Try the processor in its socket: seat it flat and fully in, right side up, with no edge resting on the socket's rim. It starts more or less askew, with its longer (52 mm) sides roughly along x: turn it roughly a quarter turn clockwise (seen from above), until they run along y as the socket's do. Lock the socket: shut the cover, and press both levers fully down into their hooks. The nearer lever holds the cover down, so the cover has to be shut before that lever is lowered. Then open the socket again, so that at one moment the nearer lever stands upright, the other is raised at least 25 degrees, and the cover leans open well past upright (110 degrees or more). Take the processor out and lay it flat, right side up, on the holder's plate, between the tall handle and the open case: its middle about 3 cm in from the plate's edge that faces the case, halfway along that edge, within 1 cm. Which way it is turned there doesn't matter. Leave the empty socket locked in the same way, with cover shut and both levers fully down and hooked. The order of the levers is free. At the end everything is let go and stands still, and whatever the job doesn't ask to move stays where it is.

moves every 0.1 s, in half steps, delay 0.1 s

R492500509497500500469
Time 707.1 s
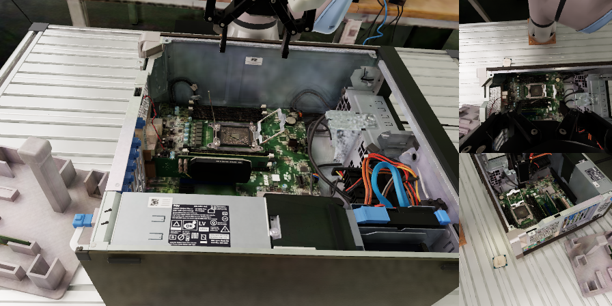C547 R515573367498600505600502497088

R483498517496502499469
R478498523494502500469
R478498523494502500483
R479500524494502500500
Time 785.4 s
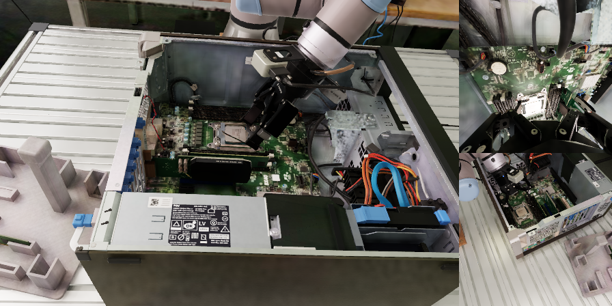C547 R516615365446581476502473404088

hold
hold
R500488503500500500460
R500476503500500500460
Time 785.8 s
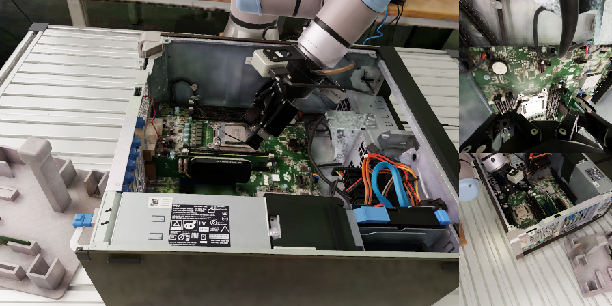C547 R516614365446581476502473404088

R500474503501500498460
R500482503517500496460
R501488508529498494470
R500488513538498490481
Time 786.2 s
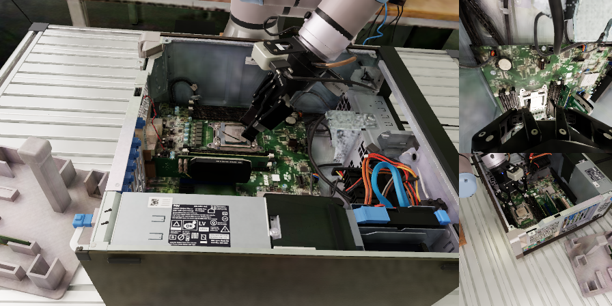C547 R517611366447583481502479402043

R501492517539500489490
R500496518537502487500
R500498518537504487500
R499498520537504487500
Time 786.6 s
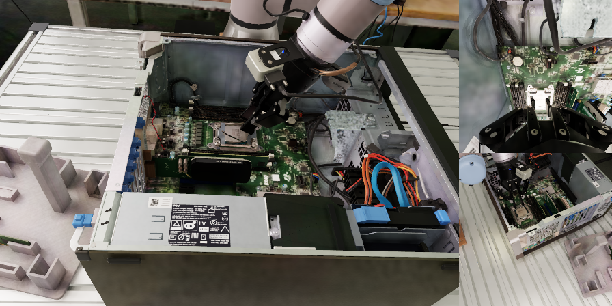C547 R517610370454589503501503400028

R500498518537504487500
R500498513523502491500
R499500510521502491500
R499500510522502493500
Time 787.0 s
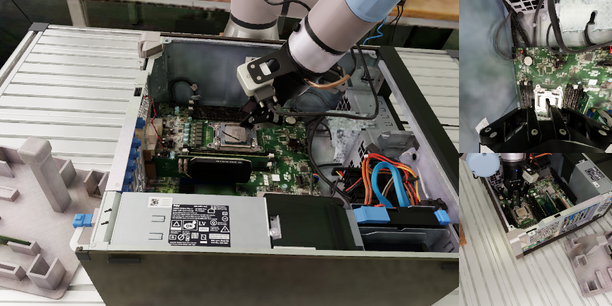C547 R517610373460589521500523403028

R501498511526502491500
R500498513522502493500
R499498510521502491500
R499500510521502494500
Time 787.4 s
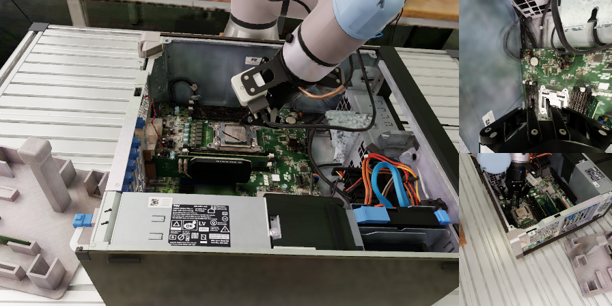C547 R517609375465587535500537407028

R499500507518502494500
R501500508517502496500
R499500507515502495500
R500500506517502493500
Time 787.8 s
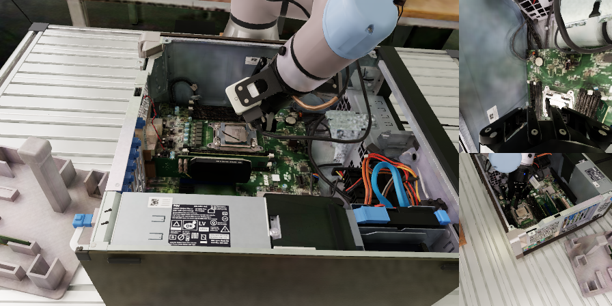C547 R517609377469583546501549413028

R499500504514502493500
R499500504512502495500
R499500504510500498500
R500502503
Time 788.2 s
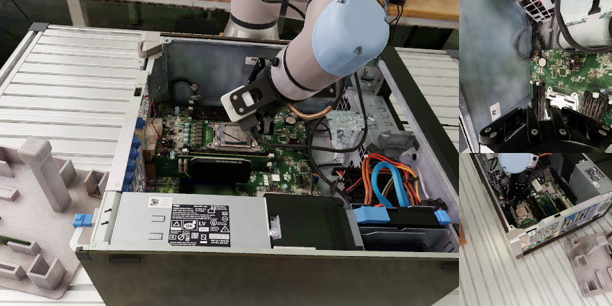C547 R517609378472580553501555417028

R500504500
R500506500
R499506502
R500506503
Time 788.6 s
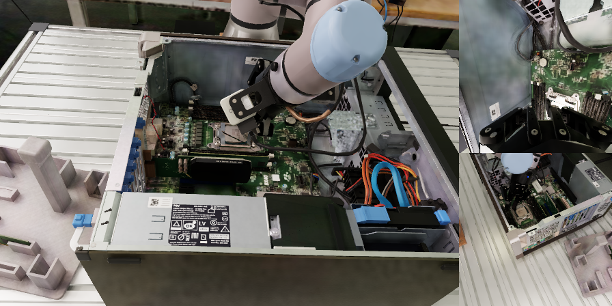C547 R517610379472580554502557418028

R500506503501500498500
R500506503
R500506503
R499504502
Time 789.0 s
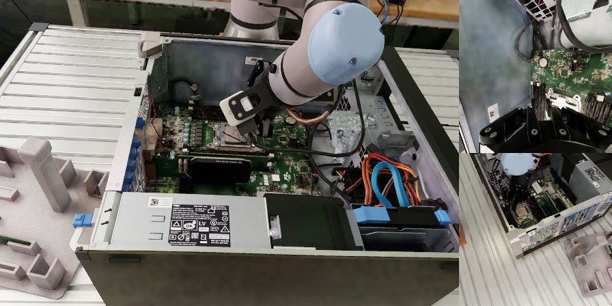C547 R517611379473579554502557418028

hold
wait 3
R500502500
R502504501
R502504501
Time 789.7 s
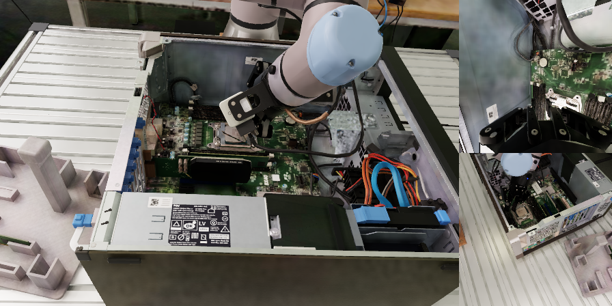C547 R516612379473579554502557418028

R500504503
R502504501
R500504503
R500504500
